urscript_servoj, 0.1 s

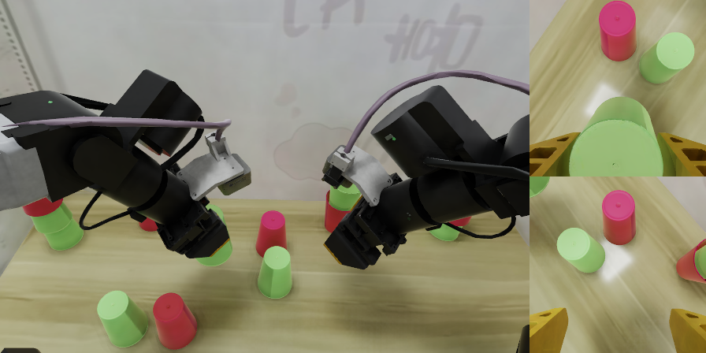R joints 51 65 53 -45 1 2, 187 -84 169, 36 42 -83, 75 -66 -1, 66. L joints -39 68 56 -51 9 18, 203 112 161, 25 -41 -88, -86 -52 0, 47. Camera -84 56 544, 70 -6 -71, -6 -100 2
servoj([0.8891, 1.1408, 0.9308, -0.7835, 0.0216, 0.0339]) # right
rq_move(75) # right
servoj([-0.6861, 1.1947, 0.9763, -0.8825, 0.1656, 0.3064]) # left
rq_move(128) # left

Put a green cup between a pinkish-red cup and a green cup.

servoj([0.8700, 1.1043, 0.9149, -0.7920, 0.0082, 0.0025]) # right
rq_move(74) # right
servoj([-0.7728, 1.1155, 0.8621, -0.8534, 0.2045, 0.3695]) # left
rq_move(156) # left
